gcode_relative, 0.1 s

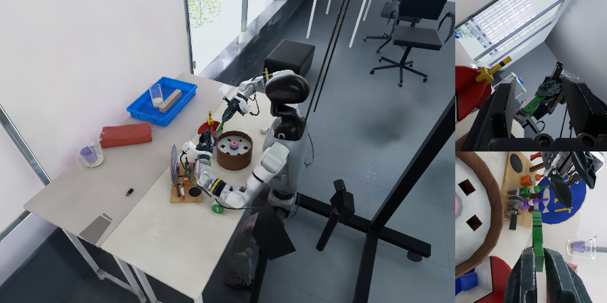R 275 -92 191, 31 79 -52, 52 32 79, 7. L 314 26 199, 34 -88 33, -58 8 81, 38. Camera -102 813 966, 26 -66 -70, -93 -38 1

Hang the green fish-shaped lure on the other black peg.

T1 G91 G1 X0.4 Y-0.2 Z0.3 A4.0 B0.6 C-1.3 S0.0
T2 G91 G1 X0.0 Y0.0 Z0.0 A0.0 B0.0 C0.0 S39.3
